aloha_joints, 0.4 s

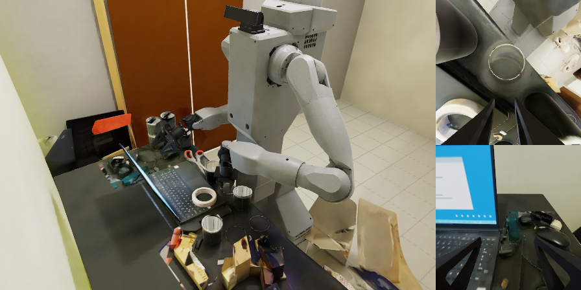R joints 30 -3 -2 126 -4 -26 1, 449 -231 145, 93 4 -36, 3 -100 -1, 89. L joints 27 52 -71 -126 -42 24 81, 279 110 60, -5 -6 -100, -71 71 0, 33. Camera 863 914 970, -46 -69 -56, -83 56 0
[0.467, 0.916, -1.248, -2.203, -0.740, 0.426, 1.420, 0.37, 0.530, -0.058, -0.029, 2.190, -0.069, -0.454, 0.023, 0.99]

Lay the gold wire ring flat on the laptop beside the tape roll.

[0.430, 0.919, -1.334, -2.250, -0.870, 0.465, 1.417, 0.36, 0.530, -0.058, -0.029, 2.190, -0.069, -0.454, 0.023, 0.99]
